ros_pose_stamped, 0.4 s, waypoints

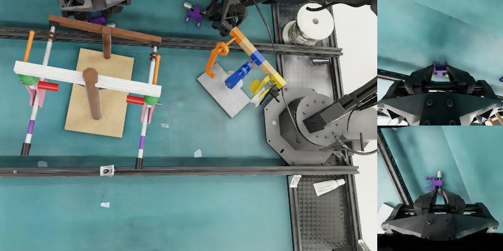R 295 -237 18, 19 48 -86, 93 -36 1, 14. L 257 41 15, 5 2 -100, 32 -95 0, 35. Camera -171 -3 758, 22 -22 -95, -3 -97 22
right_pose: {position: {x: 0.2951, y: -0.2369, z: 0.0182}, orientation: {x: -0.793, y: -0.547, z: -0.222, w: 0.148}}
right_gripper: {position: 0.0144}
left_pose: {position: {x: 0.2569, y: 0.0406, z: 0.0149}, orientation: {x: -0.986, y: -0.163, z: -0.028, w: 0.006}}
left_gripper: {position: 0.0353}

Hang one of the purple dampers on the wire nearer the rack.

right_pose: {position: {x: 0.2929, y: -0.2355, z: 0.0464}, orientation: {x: -0.794, y: -0.546, z: -0.221, w: 0.149}}
right_gripper: {position: 0.0021}
left_pose: {position: {x: 0.2557, y: 0.0434, z: 0.0399}, orientation: {x: -0.986, y: -0.163, z: -0.027, w: 0.009}}
left_gripper: {position: 0.0222}
